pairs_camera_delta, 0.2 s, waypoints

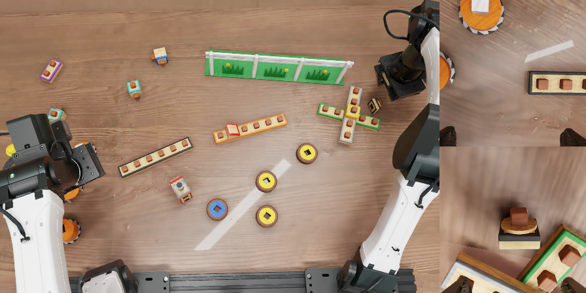R 405 -133 908, 0 33 94, 28 91 -32, 48. L -280 43 767, -3 -5 100, 90 -44 1, 58. Camera 903, 0 -33 -94

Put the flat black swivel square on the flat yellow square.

R: position x=+3 y=+16 z=+20 rotation rx=-1.2 ry=-0.2 rz=+0.5 grip=-1 | L: position x=+0 y=+0 z=+0 rotation rx=+0.0 ry=+0.0 rz=+0.0 grip=+1
